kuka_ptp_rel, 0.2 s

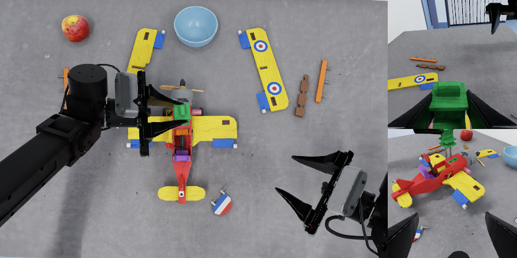R joints -9 58 31 -18 -59 -42, 260 -196 166, 49 78 -38, 84 -54 -1, 72. L joints -18 105 66 8 62 35, 379 21 184, 11 -97 -23, -99 -9 -11, 32. Camera 145 -8 766, 32 0 -95, 1 -100 0

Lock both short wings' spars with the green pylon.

R: PTP_REL {A1 0.00, A2 0.00, A3 0.00, A4 0.08, A5 0.04, A6 0.00}
R: GRIP(72.7)
L: PTP_REL {A1 0.46, A2 2.09, A3 -0.11, A4 2.54, A5 1.62, A6 0.69}
L: GRIP(19.4)
